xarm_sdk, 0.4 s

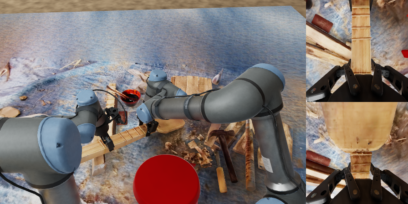R 534 2 66, -14 22 -97, -86 -50 1, 61. L 437 170 92, 9 -15 -98, -86 -51 0, 62. Camera -370 26 1049, 75 -5 -66, -7 -100 0
right.set_servo_cartesian([534.4, 2.1, 65.7, 179.5, 14.9, -59.8])
right.set_gripper_position(590)
left.set_servo_cartesian([436.9, 170.4, 92.2, 179.9, -10.1, -59.6])
left.set_gripper_position(604)

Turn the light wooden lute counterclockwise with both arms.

right.set_servo_cartesian([526.1, 5.4, 67.3, 179.7, 14.8, -53.5])
right.set_gripper_position(204)
left.set_servo_cartesian([409.5, 162.0, 91.9, 179.9, -9.9, -53.1])
left.set_gripper_position(211)
